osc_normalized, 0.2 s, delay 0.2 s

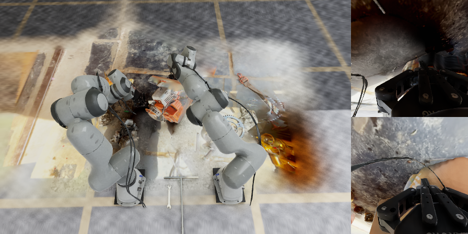R 668 30 71, -20 36 -91, -55 -81 -20, 0. L 496 226 81, -17 -48 -86, 83 -55 14, 0. Camera -193 16 1232, 46 0 -89, -2 -100 -1

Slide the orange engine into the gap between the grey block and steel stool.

[-0.003, 0.005, 0.005, 0.000, 0.000, 0.000, 1.00, -0.007, -0.003, 0.004, 0.000, 0.000, 0.000, 1.00]
